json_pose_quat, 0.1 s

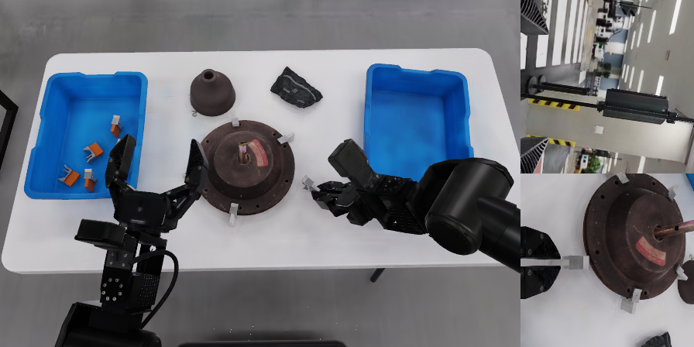R 421 -127 72, 38 42 -82, 74 -67 0, 7. L 448 152 315, 98 -15 13, -16 -97 15, 104. Camera 147 5 864, 38 -1 -93, -1 -100 0
{"right": {"position": [0.421, -0.127, 0.072], "rotation": [0.122, -0.873, -0.387, -0.270], "gripper": 0.007}, "left": {"position": [0.448, 0.152, 0.315], "rotation": [0.113, 0.661, 0.003, 0.742], "gripper": 0.104}}

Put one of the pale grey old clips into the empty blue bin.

{"right": {"position": [0.448, -0.152, 0.088], "rotation": [0.110, -0.887, -0.352, -0.278], "gripper": 0.000}}
